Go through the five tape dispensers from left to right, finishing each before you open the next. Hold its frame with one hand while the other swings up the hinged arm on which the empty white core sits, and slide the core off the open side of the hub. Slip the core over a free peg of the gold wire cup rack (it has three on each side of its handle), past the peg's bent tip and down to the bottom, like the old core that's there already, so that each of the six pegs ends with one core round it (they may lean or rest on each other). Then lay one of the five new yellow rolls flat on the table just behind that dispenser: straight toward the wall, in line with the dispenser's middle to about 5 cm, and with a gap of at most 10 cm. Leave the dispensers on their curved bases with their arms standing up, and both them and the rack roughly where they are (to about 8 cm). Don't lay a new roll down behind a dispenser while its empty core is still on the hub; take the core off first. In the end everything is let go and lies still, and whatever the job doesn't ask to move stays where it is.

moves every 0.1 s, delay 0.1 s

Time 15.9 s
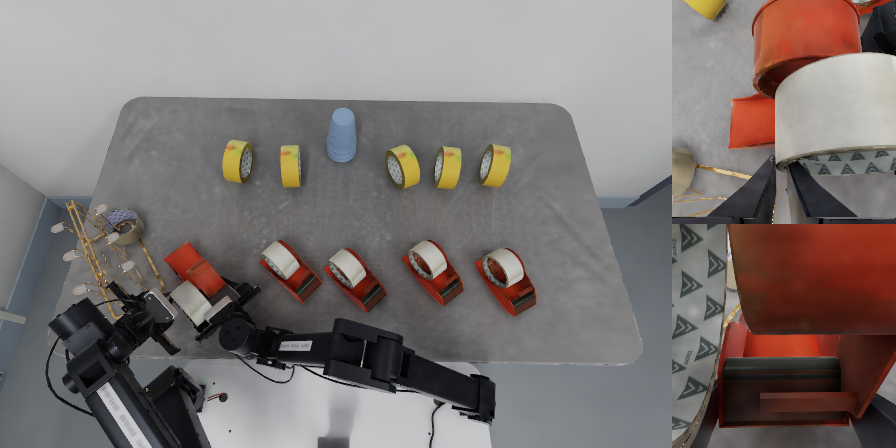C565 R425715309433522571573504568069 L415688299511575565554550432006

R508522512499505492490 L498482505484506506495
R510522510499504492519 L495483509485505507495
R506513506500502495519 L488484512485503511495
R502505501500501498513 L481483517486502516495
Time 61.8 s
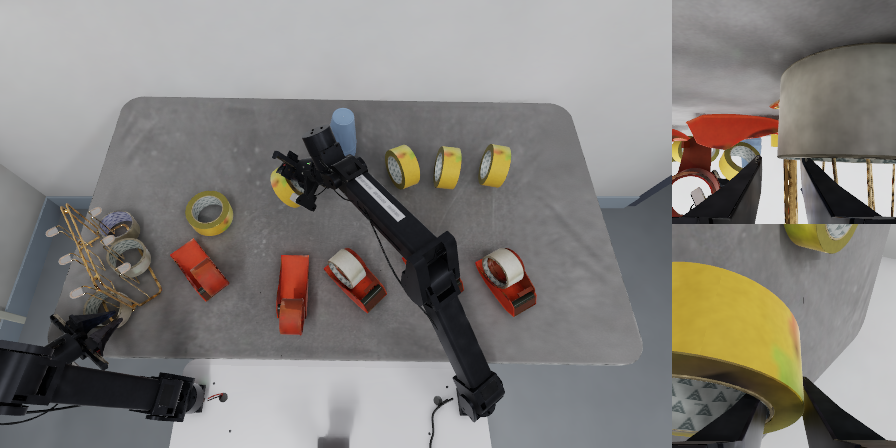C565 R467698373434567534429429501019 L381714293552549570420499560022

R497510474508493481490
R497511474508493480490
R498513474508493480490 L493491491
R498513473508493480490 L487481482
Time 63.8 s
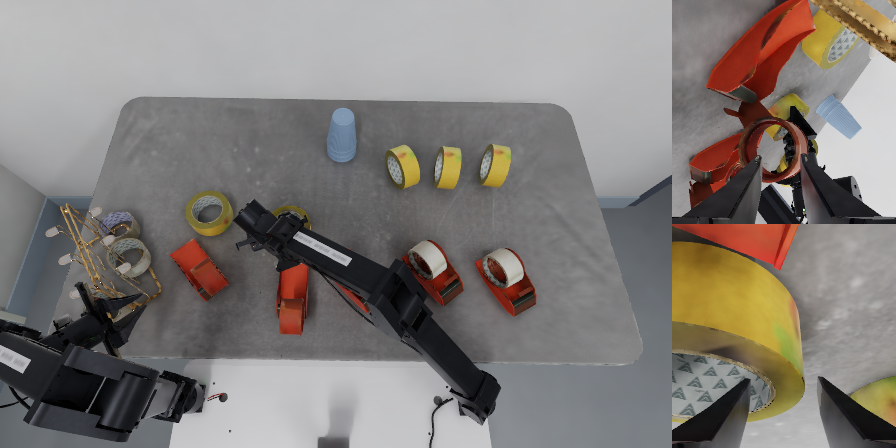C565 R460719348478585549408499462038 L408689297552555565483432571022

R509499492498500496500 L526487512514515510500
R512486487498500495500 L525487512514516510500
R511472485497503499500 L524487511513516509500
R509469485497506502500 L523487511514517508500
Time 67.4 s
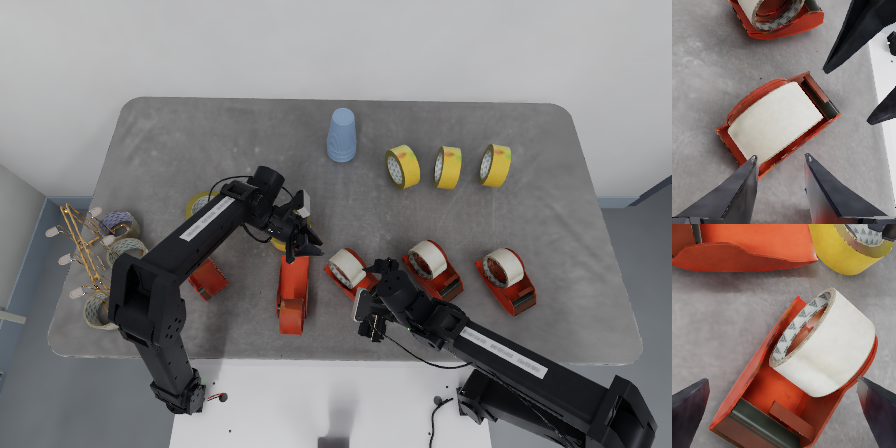C565 R517706304451574546529463589086 L495700325573565477502465407026

R519505491492518514500 L508509504506504498500
R518506492492517513500 L505502505504502498500
R511504496495511509500 L503498506503500498500
R510504497495511509500 L503498505503500498500
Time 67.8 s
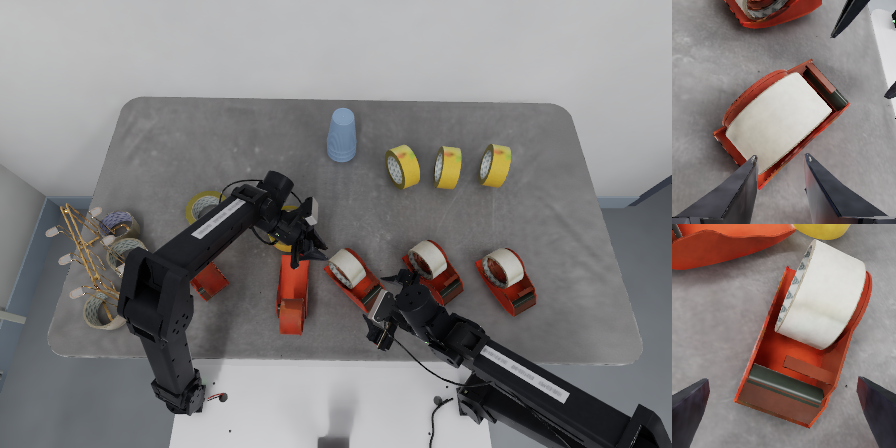C565 R523708301450571550550476583086 L497703324571566477499467405026

R510504496494512510500 L503497505503500498500
R509504496495511508500 L503497505503500497500
R507503497494512509500 L502498503
R507503498494515511500 L502498502
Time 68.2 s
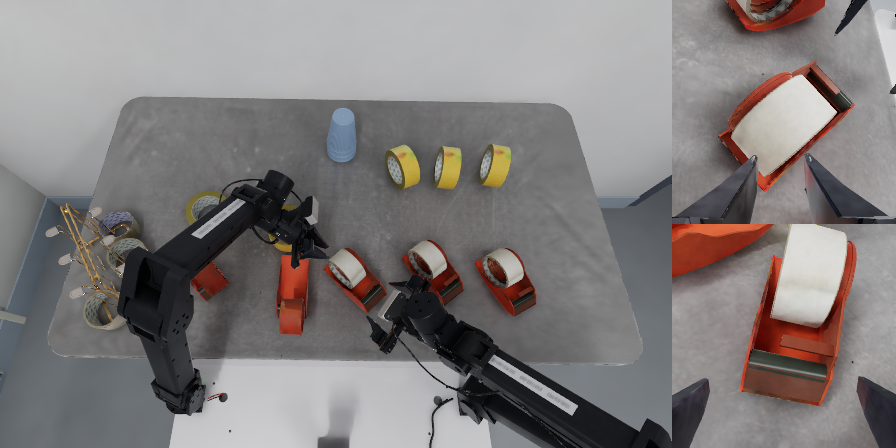C565 R526710299449569552563488577086 L497704325572566478499470405026

R506502500496512508500 L501497500
R502503502498508505500 L501498500
R499505504498506503500
R499506504498506503500
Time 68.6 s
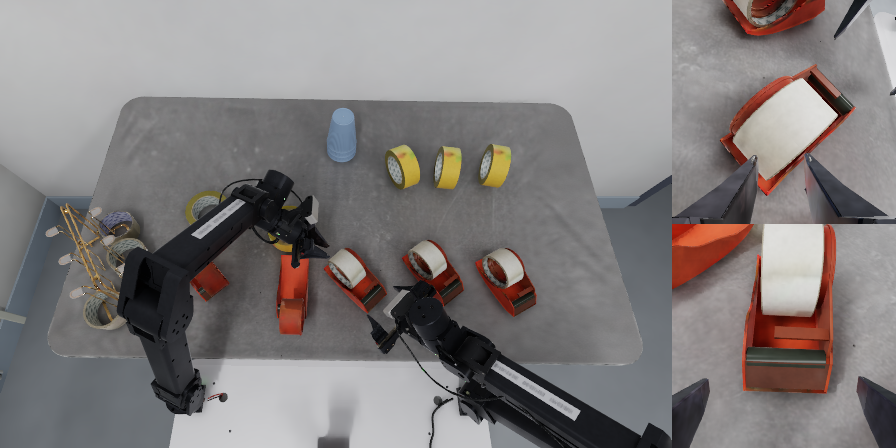C565 R527712299450567554572497570086 L498703325573565478498470405026

R499505504499505504500
R500503503500503502500
R501501502
R502500501
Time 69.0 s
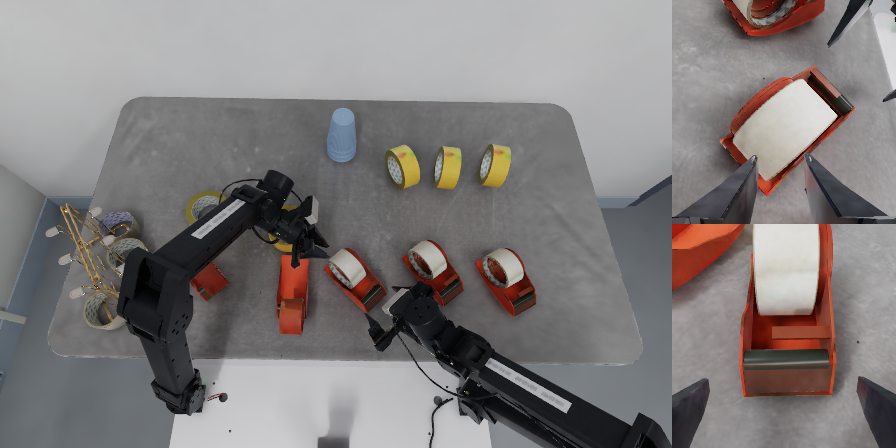C565 R526713300450567555574500567086 L498703325573565478498470405026

R502500501
R502500501
R502500501
hold
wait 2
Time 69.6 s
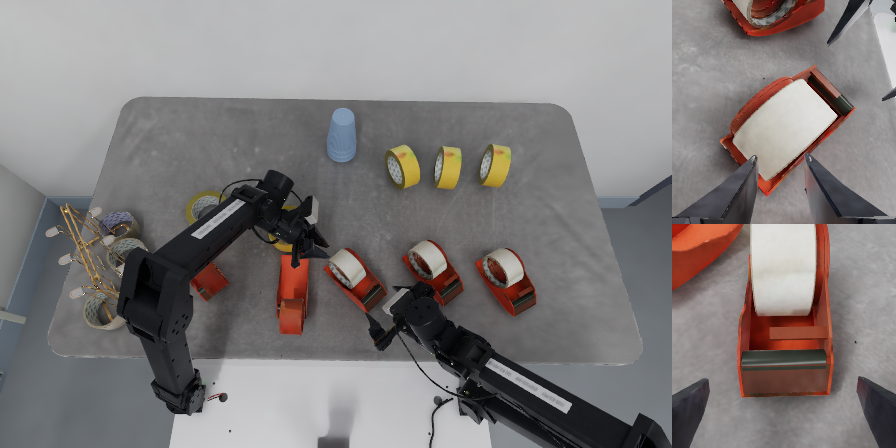C565 R526713300450566556575500567086 L498703325573565478498470405026

hold
R498502504500499500500
R496504508500497500500
R492511509500497501500
R489516509501497501500
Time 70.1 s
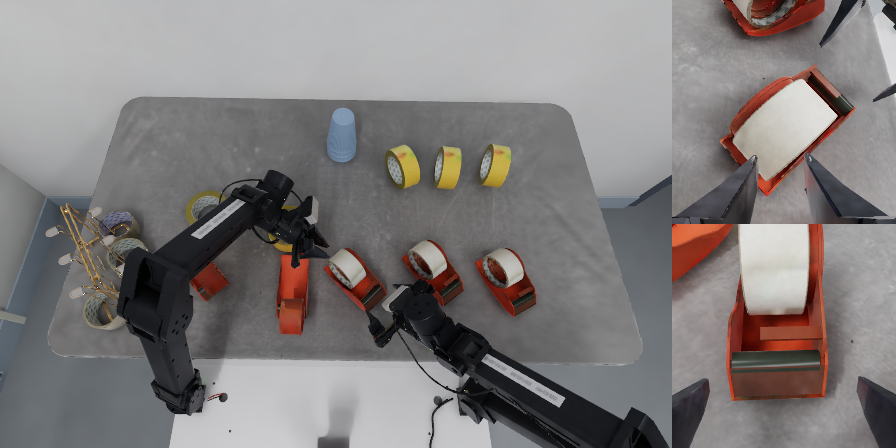C565 R526716302451567555574500567086 L498703325573565478498470405026

R490515507
R491511507
R492507505
R494505503
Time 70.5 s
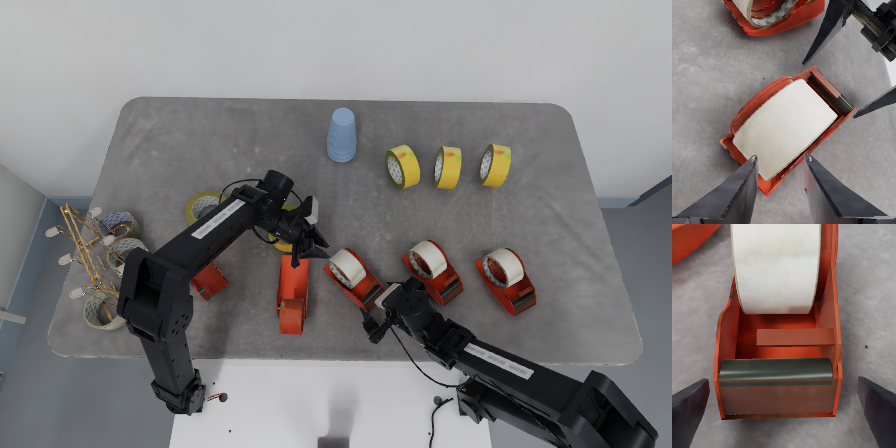C565 R524722305450567555574499567086 L498703325573565478498470405026

R496502501500499501468
R498501500500499501468
R498501499500499501482
R499500499500499500485
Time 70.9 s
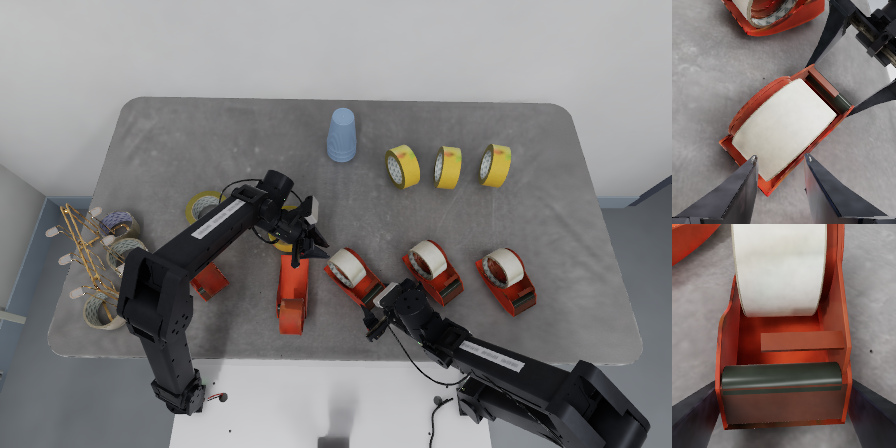C565 R523722305450566556574500567069 L498703325573565478498470405026

R499500499500499500485
R499500499500499500485
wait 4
R497499500500504500490
R495499500500508500490
R494498504500515500490
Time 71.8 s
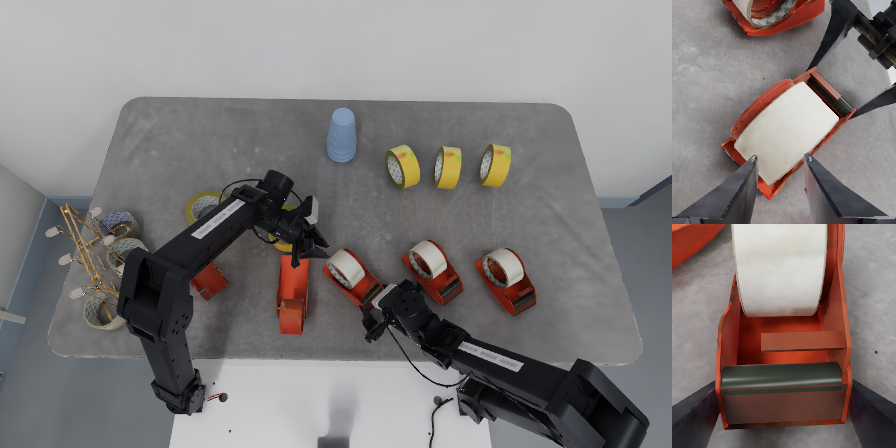C565 R521722304451566556575500566069 L498703325573565478498470405026

R494498507500520500490
R495498508500522500490
R496498509501523500490
R496498510501524500490
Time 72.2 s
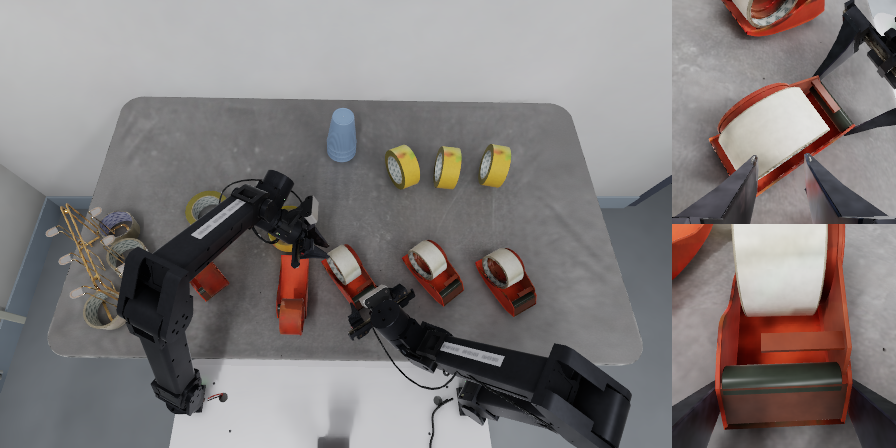C565 R517722306465567565588499548069 L498703325573565478498470405026

R495498511502524500490
R495498512502523500490
R496498512502523500490
R496498512502523500490
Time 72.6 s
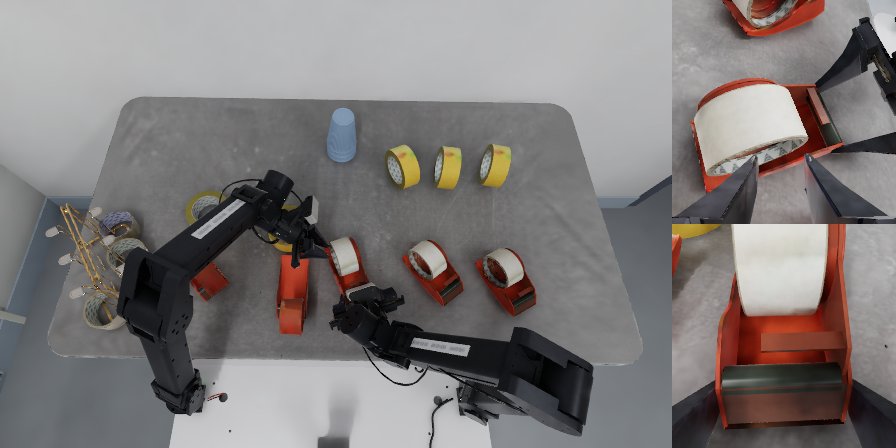C565 R513722309482567572597499525069 L498703325573565478498470405026

R496497513503523499490
R499498511503519499490
R502499509503516498490
R504499507503510498490
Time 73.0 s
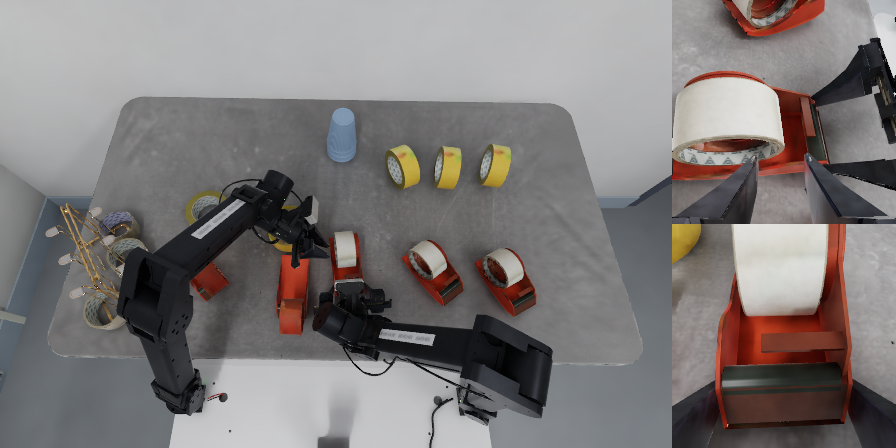C565 R509722312498567574600500503069 L498703325573565478498470405026

R506499504502505498490
R506498503502503498519
R506498503502503498519
R506498503502503498513
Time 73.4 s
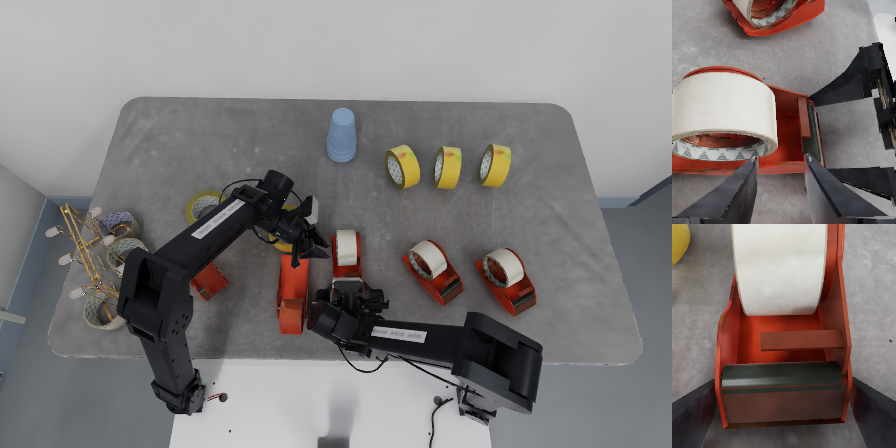C565 R509722312500567574600500500086 L498703325573565478498470405026

R506499503502502498500
R504499502
R502500501
hold
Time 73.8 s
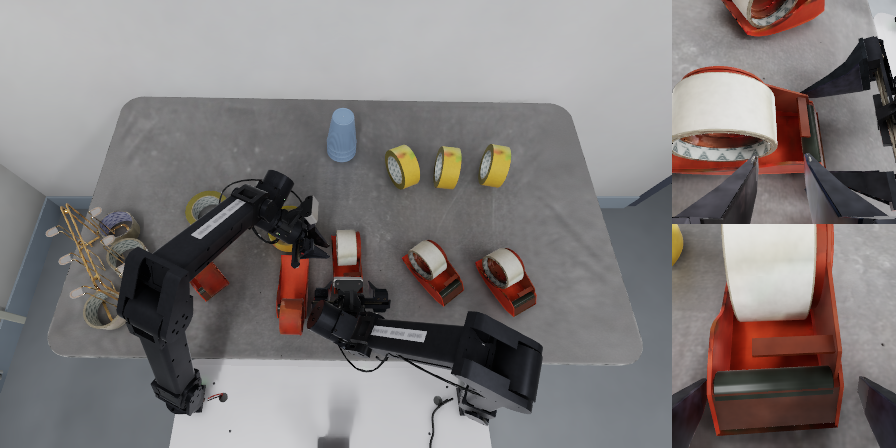C565 R510722313502566576600499499087 L498703325573565478498470405026

R501500499506500499500
R501500499511500499500
R500499499515500500500
R498498500517500501500
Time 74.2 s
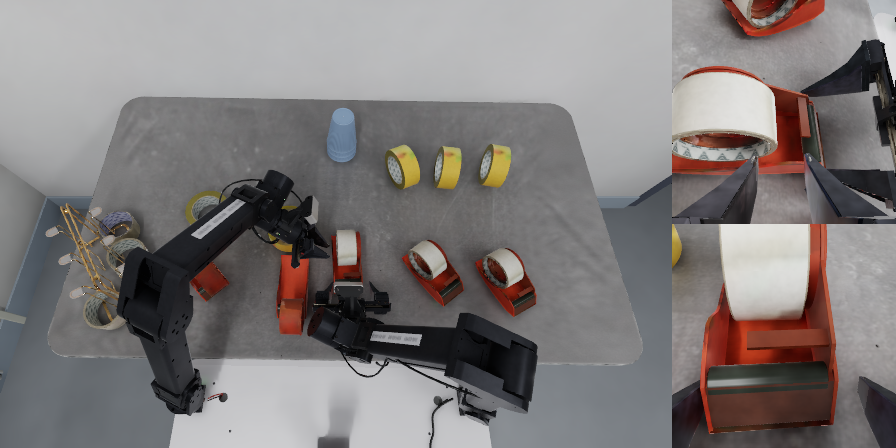C565 R511722312503557582600497498087 L498703325573565478498470405026

R498497500517500501500 L499504500
R498497500515500501500 L499507501
R498496500512500501500 L499508501
R498497500510500501500 L499509501
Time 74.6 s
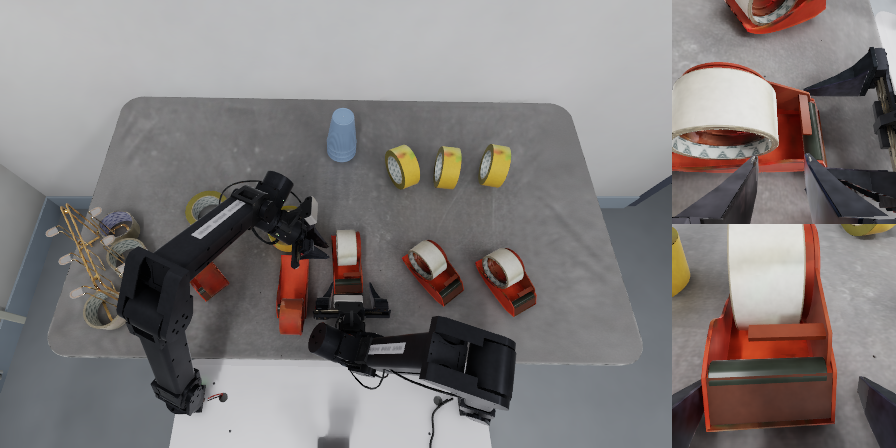C565 R511722312503540592600498498087 L497704326573565479498470405026

R499498500510499501500 L499509501
R499498499510499500500 L500509502
R498497499507499501500 L500507501
R498498499503500501467 L500505500
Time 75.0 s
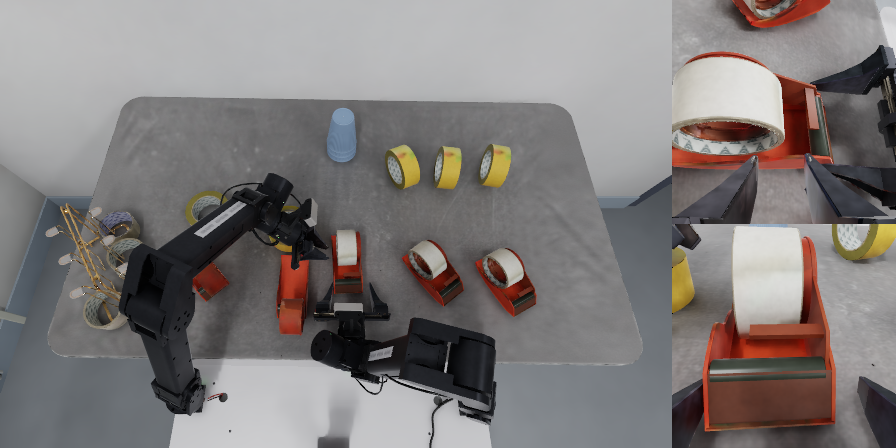C565 R511721312503529596600498498087 L497707326573565479499470405026

R499499500501500500467 L500503500
R499500500500500500481
R499500499500500500484
R499500499500499500484
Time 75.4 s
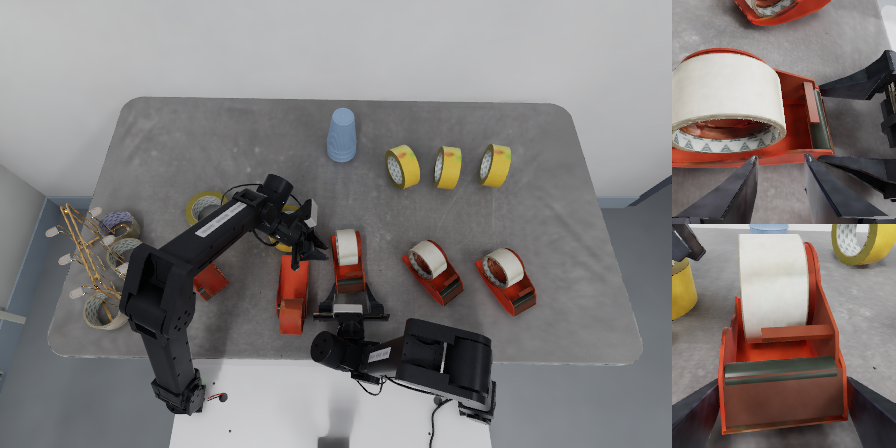C565 R510721312503528596600498498070 L497708326573565479498470405026

R500500500500499500484
hold
hold
hold
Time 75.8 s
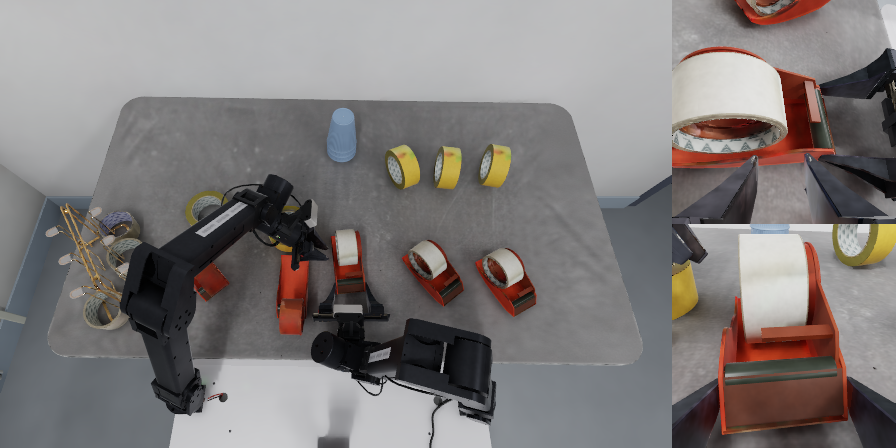C565 R510721312502528596600498498070 L497708326573565478498470405026

hold
L501502498500497500500
L502504497499494500500
L504503497500492500500
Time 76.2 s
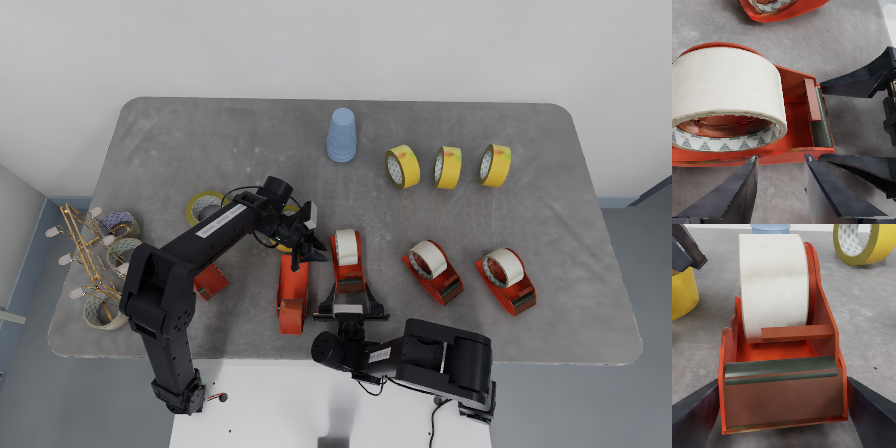C565 R510721312502528596600498499070 L497709325574564480501469405026

L505502497501491501500
L511507499501493501500
L517512500501496501500
L516514500
